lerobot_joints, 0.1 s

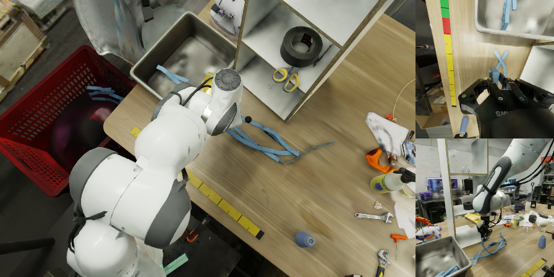R joints 12 17 -3 -129 0 149 93, 542 84 202, 1 0 -100, 99 10 1, 19. Camera 224 -94 1320, 19 15 -97, 64 -77 1
{"j1.pos": 11.8, "j2.pos": 17.2, "j3.pos": -2.9, "j4.pos": -129.2, "j5.pos": 0.0, "j6.pos": 148.7, "j7.pos": 92.8, "grip.pos": 25}

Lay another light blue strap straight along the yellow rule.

{"j1.pos": 16.7, "j2.pos": -1.0, "j3.pos": -1.9, "j4.pos": -142.7, "j5.pos": -1.8, "j6.pos": 142.9, "j7.pos": 100.6, "grip.pos": 0}
